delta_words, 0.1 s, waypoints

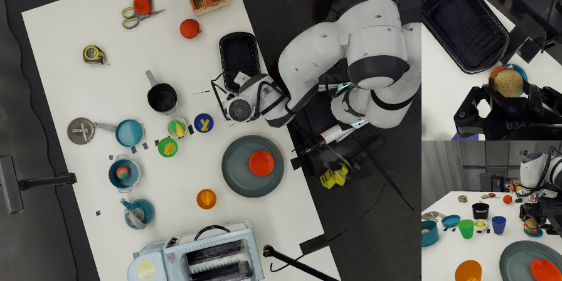R 140 1325 253, 15 96 24, 86 0 -51, 68. Camera 1369, 0 100 8, 100 0 0

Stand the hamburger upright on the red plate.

R up 9 near 1 tipaway 0 close 40
